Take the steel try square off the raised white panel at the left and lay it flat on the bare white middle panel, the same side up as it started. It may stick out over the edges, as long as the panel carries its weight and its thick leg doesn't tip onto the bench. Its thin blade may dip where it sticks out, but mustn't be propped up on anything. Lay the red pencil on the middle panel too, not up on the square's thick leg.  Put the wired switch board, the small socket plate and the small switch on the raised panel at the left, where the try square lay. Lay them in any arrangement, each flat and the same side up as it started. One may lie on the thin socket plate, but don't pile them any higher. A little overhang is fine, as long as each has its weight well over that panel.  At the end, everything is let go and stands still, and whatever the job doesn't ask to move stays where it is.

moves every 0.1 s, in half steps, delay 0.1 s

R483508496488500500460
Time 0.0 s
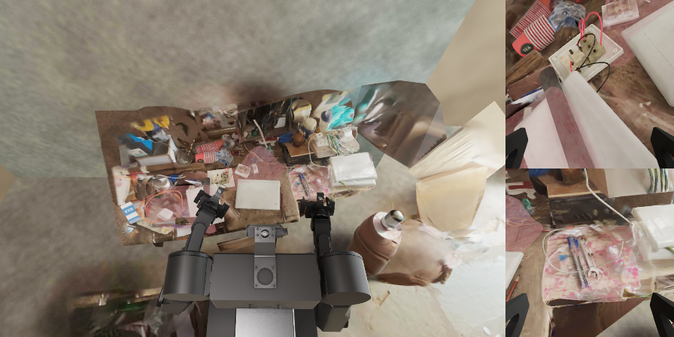C556 R562788405503537593600499497099e569784285 L449788406505562578584539463099e414778300

R469516492477502501460
R439516489464502504460
R415512493458502508463
R407504500458502508479
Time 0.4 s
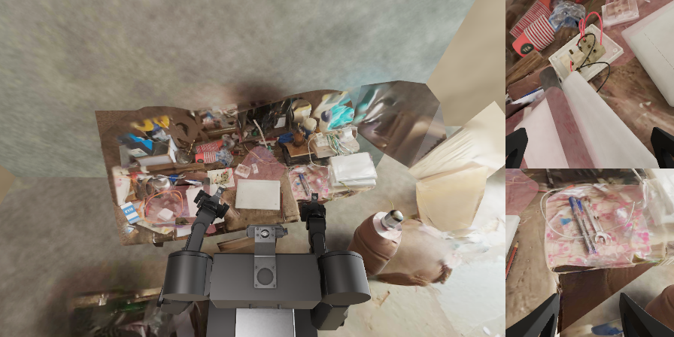C556 R554797400505565576600498495035e564785289 L449788406505562578584539463099e414778300

R412510499455502507494
R412516496455500507500e462500574
R413526494452502507500e468496577
R420530494452498502500
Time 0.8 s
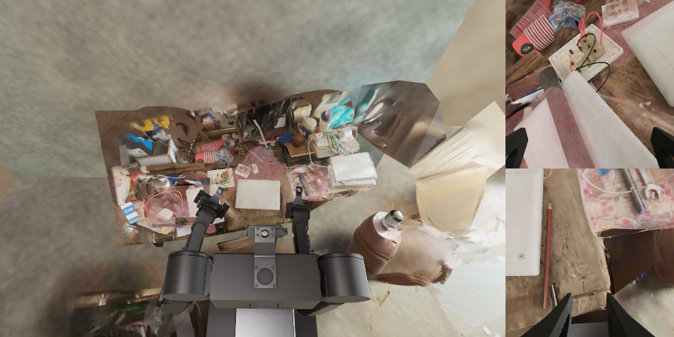C556 R538801396504588548600499492027e552786301 L449788406505562578584539463099e414778300

R420530497454500506500
R446528504473500503500
R468532506490500504500
R497538499
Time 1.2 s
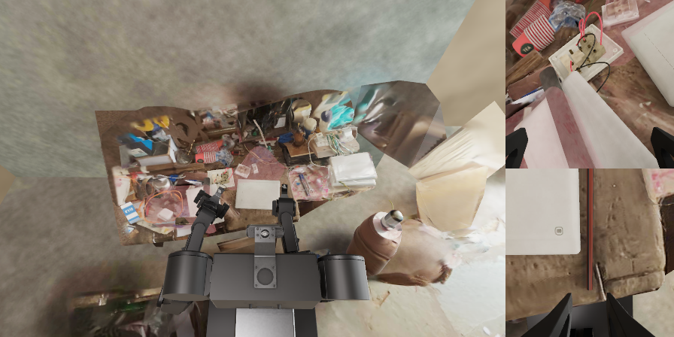C556 R526806396501596529600500494027e546785309 L449788406505562578584539463099e414778300

R503538498e527502502
R505526497e527500504
R513514499498498494500
R506504498
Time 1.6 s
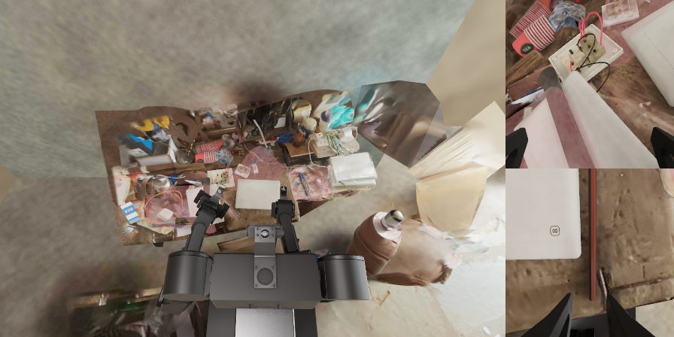C556 R526811396501596527600501493027e548785310 L449788406505562578584539463099e414778300

R504504500
R504502500
R504502500
R504502500
R504502500
R504502500
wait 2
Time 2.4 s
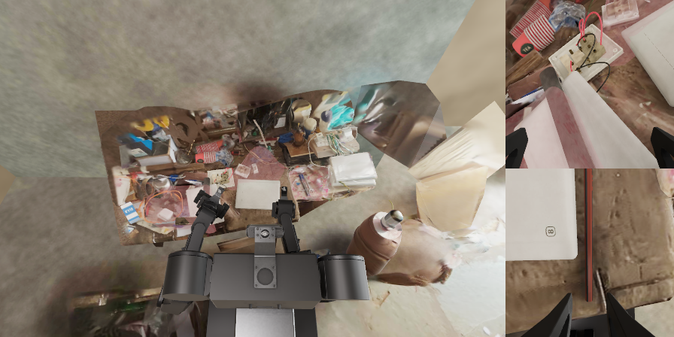C556 R527811396502596527600500493027e548785310 L449788406505562578584539463099e414778300

hold
R499504506
R499508510
R500506507
R499502513e526496522
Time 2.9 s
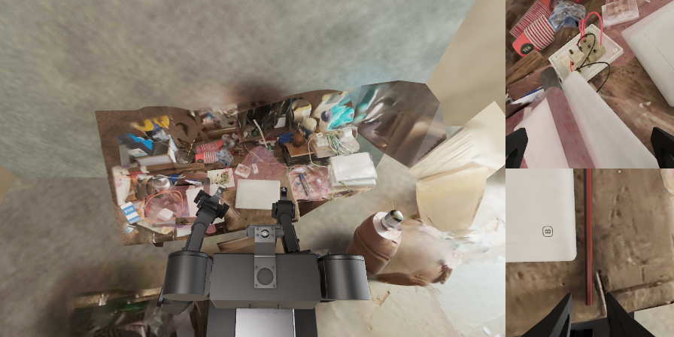C556 R527813396502596526600499493027e549785310 L449788406505562578584539463099e414778300

R499502517e530496526
R506500517502496496500
R498500511
R494500509
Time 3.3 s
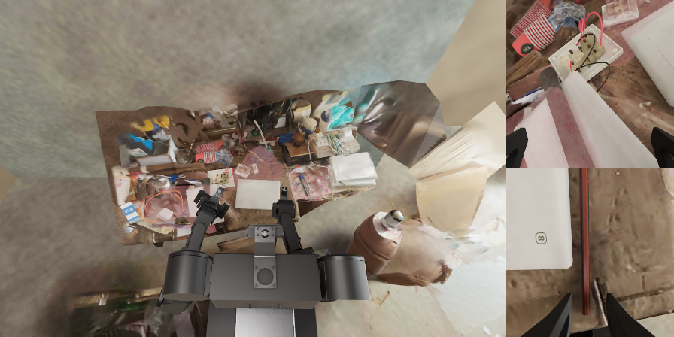C556 R527815397502596526600500492027e553784312 L449788406505562578584539463099e414778300

R495500508e519496514
R495500508e522496517
R505498511
R499498510
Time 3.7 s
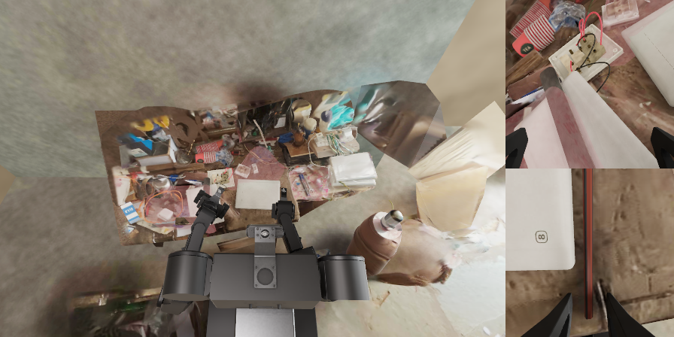C556 R527816397502596526600500493027e555784313 L449788406505562578584539463099e414778300

R500500500
hold
hold
hold
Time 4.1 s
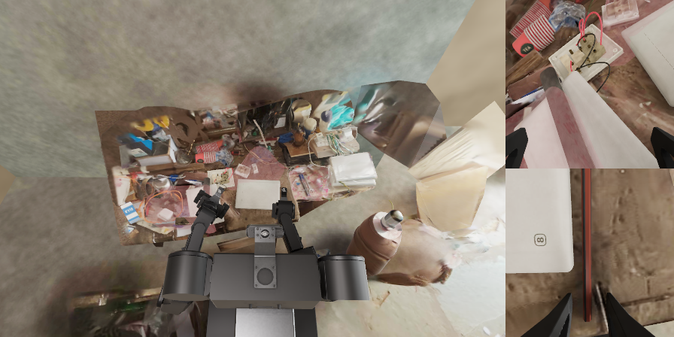C556 R527816397502596527600500493028e555784313 L449788406505562578584539463099e414778300

R501498502500500500472
R501498502500500500472
R497498499500500500486
R497500499500500500495
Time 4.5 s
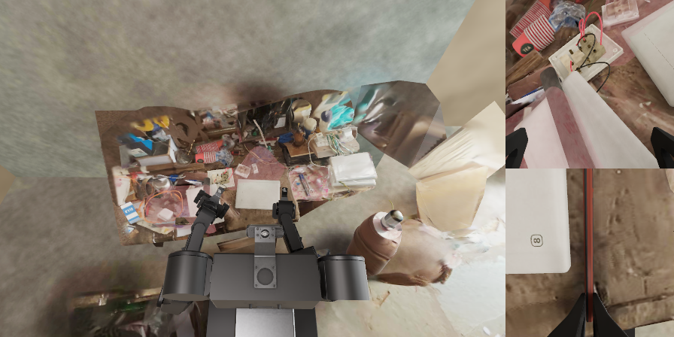C556 R528816397502596527600500493005e556784313 L449788406505562578584539463099e414778300

R496498500500500500495
R496498500500500500495
R496500500
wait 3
R500488500
R500476500
R498452504501504502495
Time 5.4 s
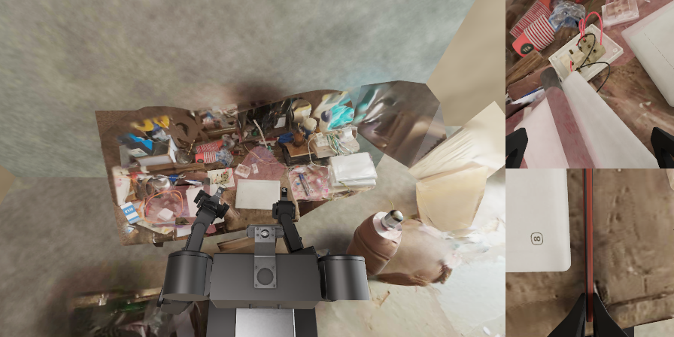C556 R528816396503597525600499493005e552784313 L449788406505562578584539463099e414778300

R496430512503508501495
R495440522508504502495e412500487
R470472505504510521495e452498495
R513496501
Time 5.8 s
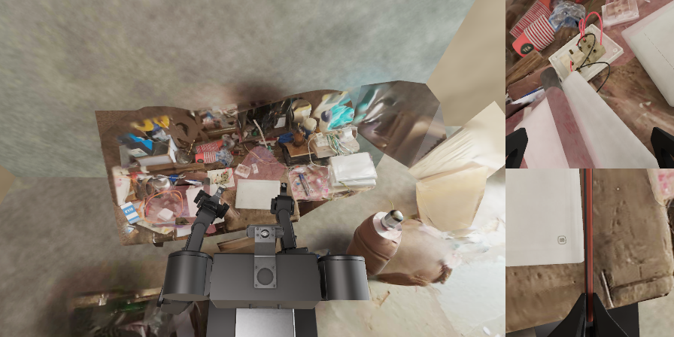C556 R524806398501596527600501491005e543784312 L449788406505562578584539463099e414778300

R522502500
R510500501
R508500502
R508500502
R507500500
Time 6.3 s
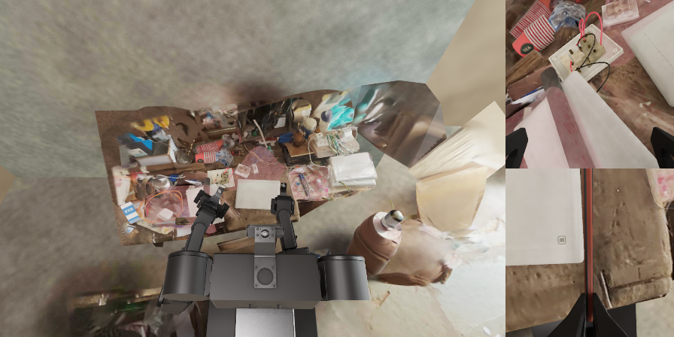C556 R526806398502596527600500491005e544784312 L449788406505562578584539463099e414778300

R504500500
hold
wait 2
R493502519502498499495
R485504536504494500495
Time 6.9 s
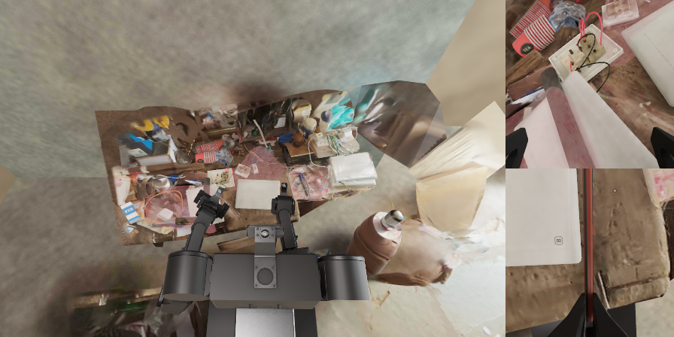C556 R526807398503596527600500490005e544784314 L449788406505562578584539463099e414778300

R473506558504490500495
R462506571507488500495e522482572
R464512556503488501495e526482564
R484518534498488494495
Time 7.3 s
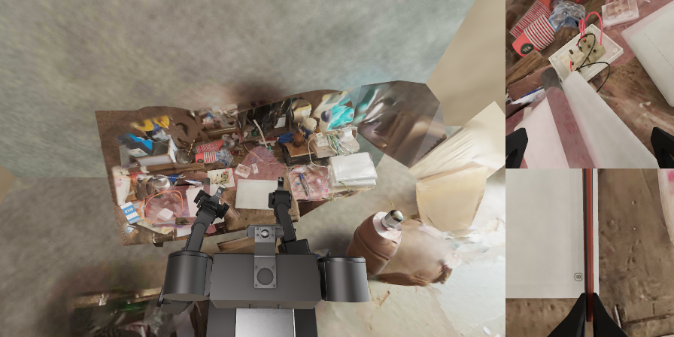C556 R522808408501595532600501495005e545782320 L449788406505562578584539463099e414778300

R489526512494496499495
R490526504494498502495
R489512505e517494520
R490500506e517494520
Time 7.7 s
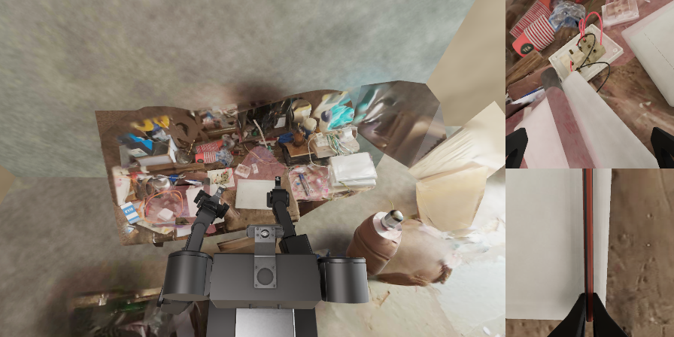C556 R520813410499596528600502496005e548781324 L449788406505562578584539463099e414778300

R499492510501496494495
R493494507
R490496506
R490496504
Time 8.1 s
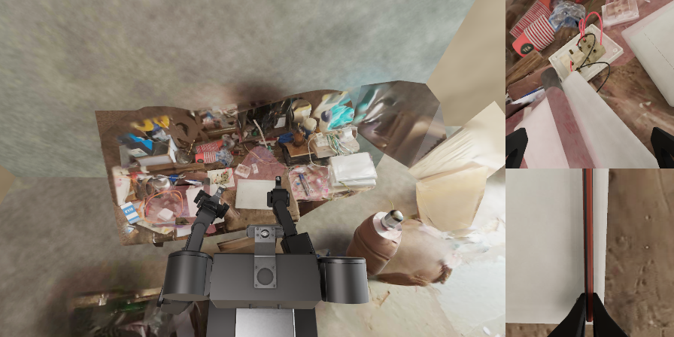C556 R522812411502596529600499497005e550780326 L449788406505562578584539463099e414778300

R494498502
R496498500
R497498502
hold
hold
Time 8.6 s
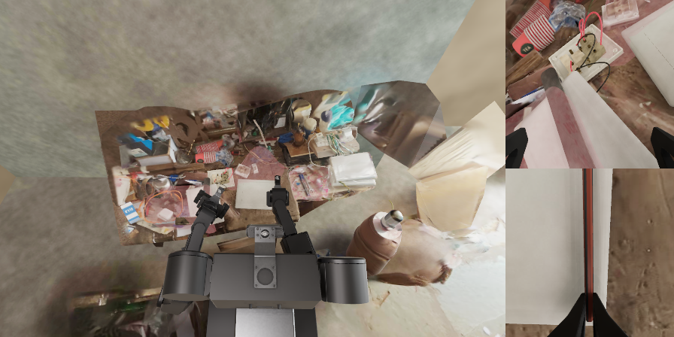C556 R521812412502596529600499498005e550780326 L449788406505562578584539463099e414778300

hold
hold
R499500498498500501515 L484498486489488493460
R500500500500500500515 L468496473477476486460
R501482502501500502512 L459484469477466482463
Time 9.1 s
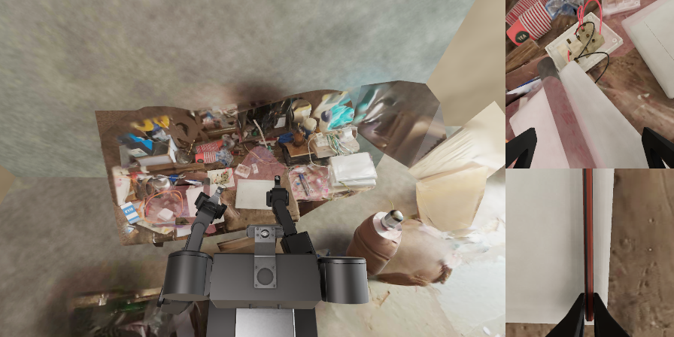C556 R521812411501596529600499498012e550780327 L447790404502568573587535465074e415778300

R500464500e523494518 L459486465474464478484
R524438504522498500500e548500498 L467492471471462476500
R555418512543496494500 L473496479470460479500
R595432482537502498500 L491504496472462475500
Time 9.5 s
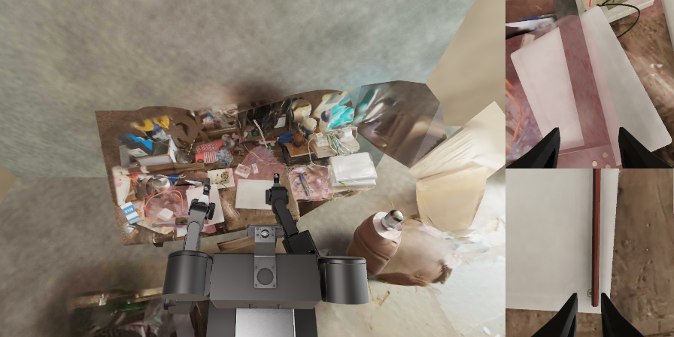C556 R524801414501591541600500499019e557780325 L438791395494586551598514488047e416778301

R610462449522502500500 L496514505472462475500
R630478439516502499500 L499532506480476484500e363432561
R634470446521504499500 L470542498488502519500e402448529
R629466446522504498500 L502546496494500502500
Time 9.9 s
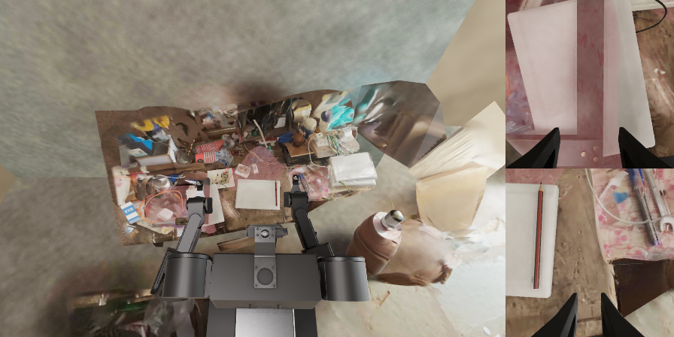C556 R542795407500585552600501500019e572781315 L436792396496591541600502506047e408774309

R626470441519502497500 L520548490493504497500
R618476444517502496500 L506532491
R611476451515504498500 L503518493e484490505
R575484462511502498500 L505508497e479486511
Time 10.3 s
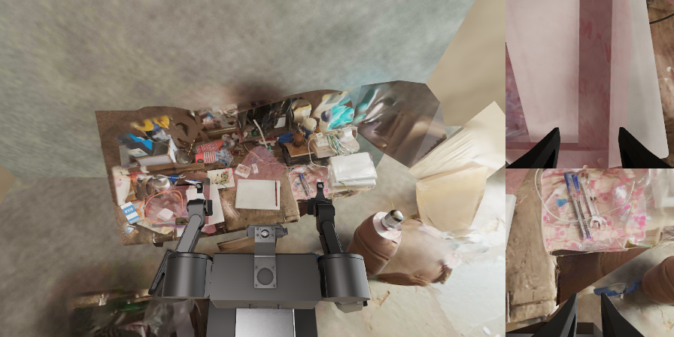C556 R564789399499577564600501499019e588778299 L437798396497592539600500507047e406773309

R553490471505502497500 L499506498498504504500
R521496482
R515498486
R506500487
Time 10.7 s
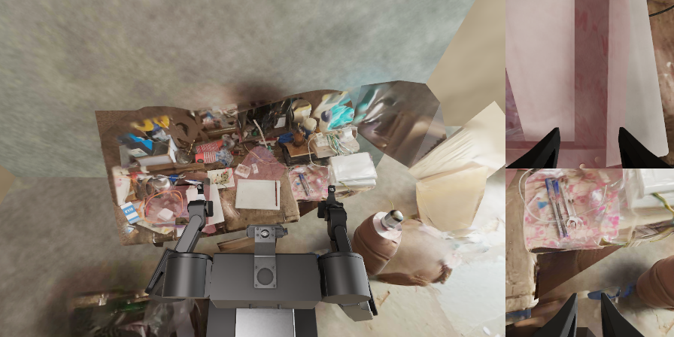C556 R572787396500575567600501499019e594776293 L437799395497592538600501506047e404771310

R506502487
R507502489
R507504489
R506502491
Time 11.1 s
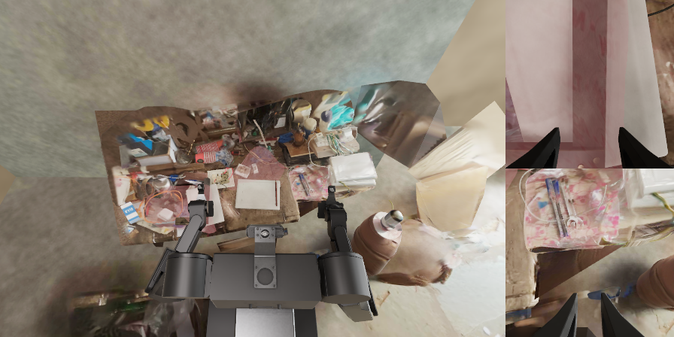C556 R573787396500575567600501499019e594776292 L438799395497592538600501505047e404771310

R504500495
hold
hold
hold
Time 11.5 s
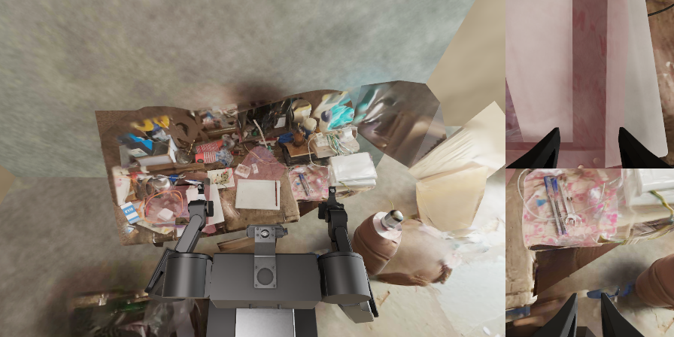C556 R573788395501575566600501498019e595776292 L437799395497592538600501505047e404771310

hold
L498504501
L499510503501502502500
L498512501
L499514498e484488508
L499516498e479486508
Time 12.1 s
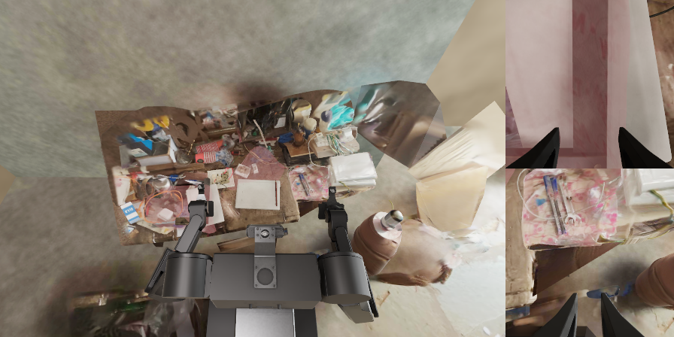C556 R573788395501575566600501498019e595776291 L438801396498592539600500505047e403771310

L494510499
L500510500
L504512500
L503514498e490492506
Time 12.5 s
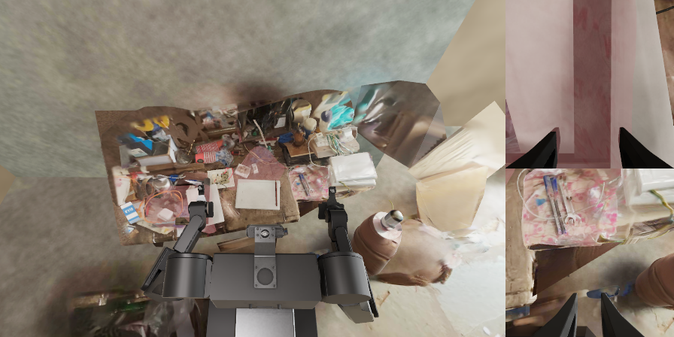C556 R573788395501575566600501498019e595776291 L437802396496592539600502505047e401769311

L504512495e486488509
L496506498
L498504501
L503508501
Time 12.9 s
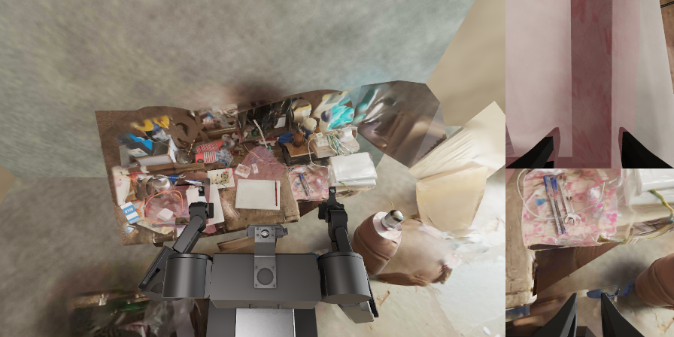C556 R573788395501575566600501498019e595776291 L437804396496592539600502505047e399768312

L504508500
L503508498e489490509
L505508497e488488510
L497506499
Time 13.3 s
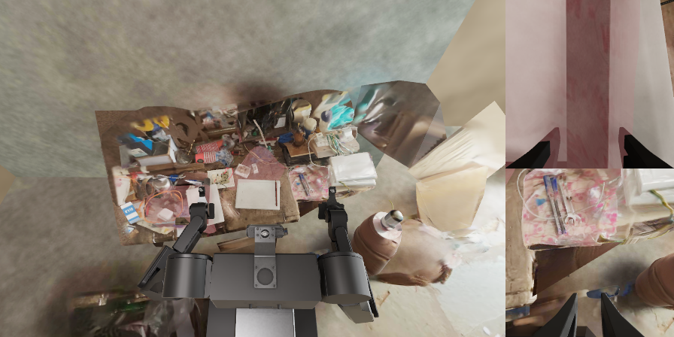C556 R573788395501575566600501498019e595776291 L437805396497592539600502505047e399767313

L501508497
L503508498
L503508498
L502508496
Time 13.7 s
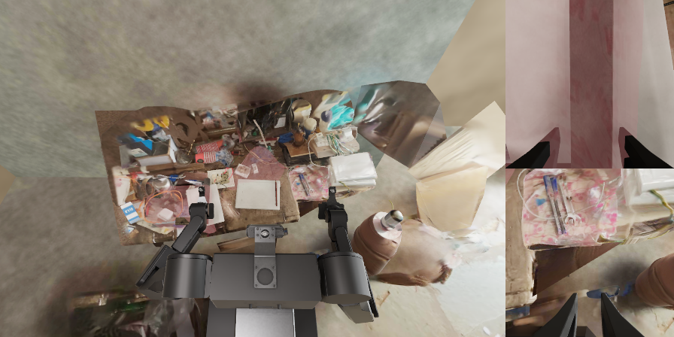C556 R573788395501575566600501498019e595776291 L437806397497592539600502505047e398766313

L502508496
L502508496
L500500500
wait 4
L503500501502500499460
L502500499502500499460
L501502497500500500468
L500500500500500500469
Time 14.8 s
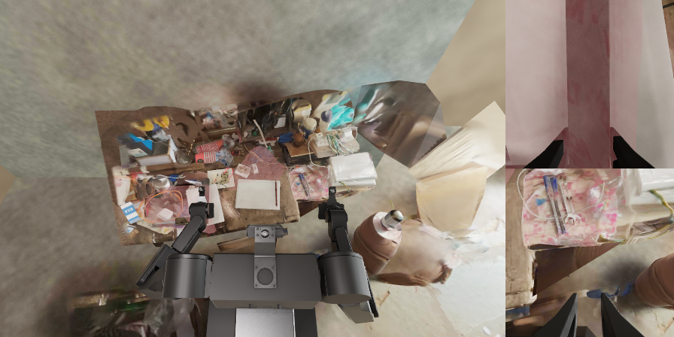C556 R573788395501575566600501498019e595776291 L437805397497592539600502504031e398766314

L500500500500500500469
L500500500500500500469
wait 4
L500486500
L500472500
L502452499
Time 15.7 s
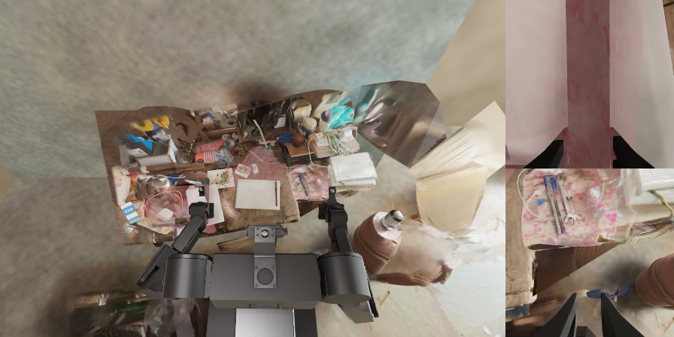C556 R573788395501575566600501498019e595776291 L437805396497593537600501505031e397765314

L500432504
L500416514510502501490e467462533
L501412516512502500490e464456540
L530420521508510502490
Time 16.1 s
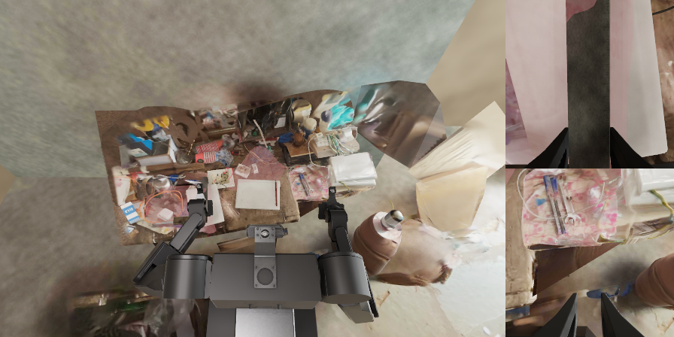C556 R573788395501575566600501498019e595776291 L436794395497593536600501506031e396763319

L562432527506510501490
L602466537505512497490
L621494542507514496490e559504586
L619522538501512497490e565502584
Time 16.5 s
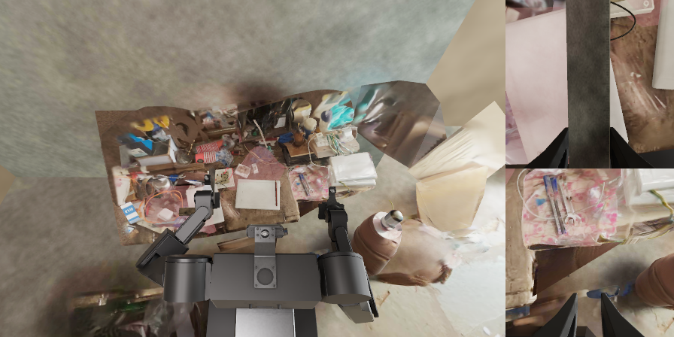C556 R573788395501575566600501498019e595776291 L452788401500592538600500501031e401761330

L608526540498514501490
L608524543499510498490
L611522544500510500490
L611524544500510500490e583494568
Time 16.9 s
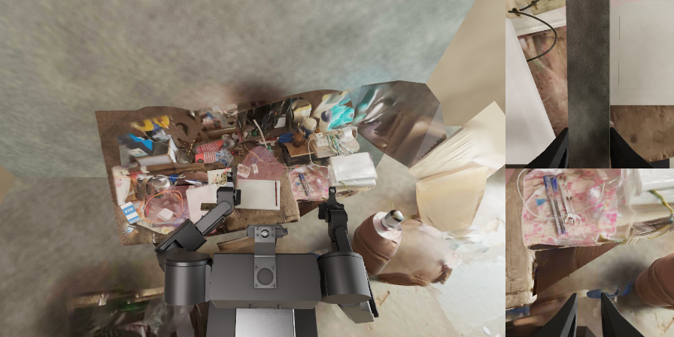C556 R573788395501575566600501498019e595776291 L474795408503593535600500493031e416763344

L609524545500510500490e582486566
L604520545499510503490
L608522543500510500490
L601522536498510501490
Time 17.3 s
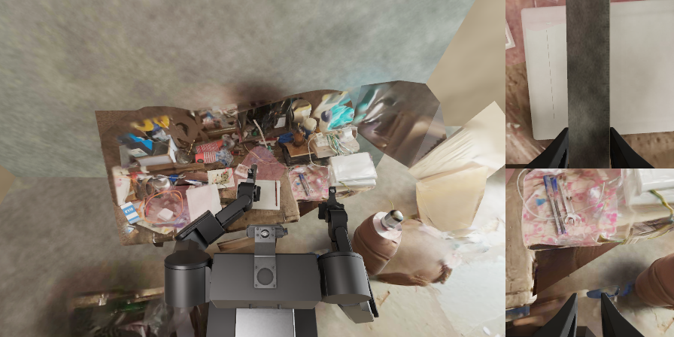C556 R573788395501575566600501498019e595776291 L495801416506594535599499485031e433762353

L587520532498506501490
L552520526
L526522514
L505526508e505492508
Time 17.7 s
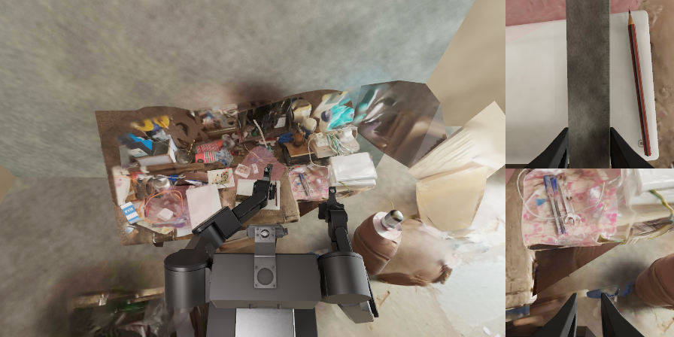C556 R573788395501575566600501498019e595776291 L508806420507594534598499482031e445762357

L500528504e502494506
L499510506
L499494510
L501488509
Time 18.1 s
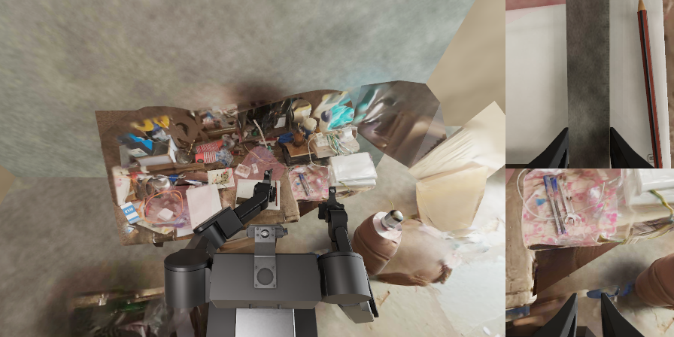C556 R573788395501575566600501498019e595776291 L508811419506595532599499483031e446761357

L501488509
L503488508
L503488508
L503488508
L502488506
L502492503
L504494502
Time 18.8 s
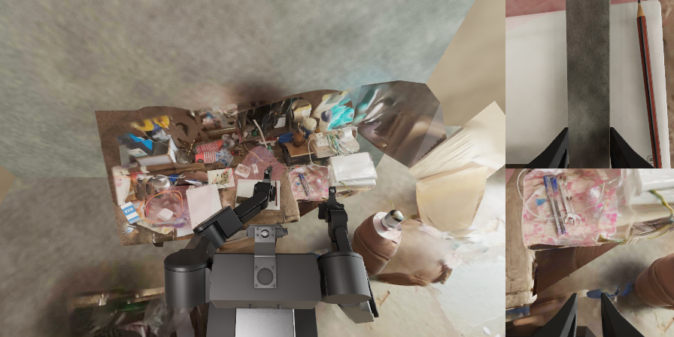C556 R573788395501575566600501498019e595776291 L508810420506594533599499483031e446761358

L503496501
hold
L499502503
L502508506
L499514506
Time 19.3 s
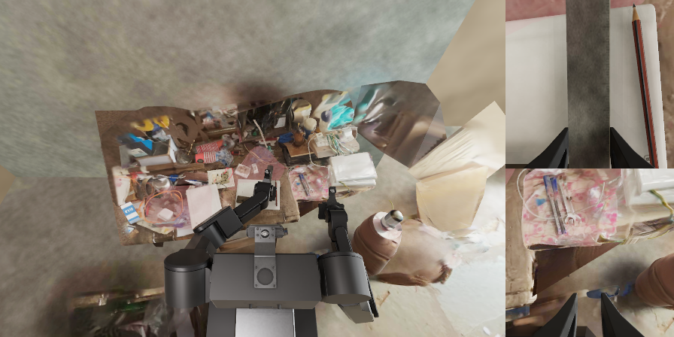C556 R573788395501575566600501498019e595776291 L508810420507594534598499482031e446761358

L497520502
L499520498
L504516495
L506516494
